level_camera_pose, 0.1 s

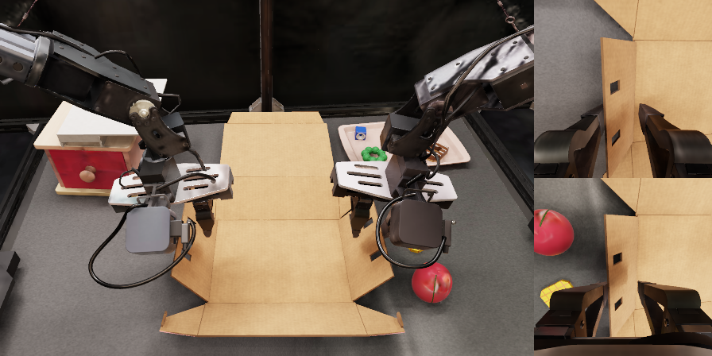R 143 471 391, -15 99 -1, -99 -15 1, 32. L -103 471 390, 15 99 -1, 99 -15 1, 32. Camera 530, 0 69 73, 100 0 0
R536618348485599499401485501032 L474618347515599499599485501032

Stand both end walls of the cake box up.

R531616347493600500400493500032 L479616347507600500600493500032
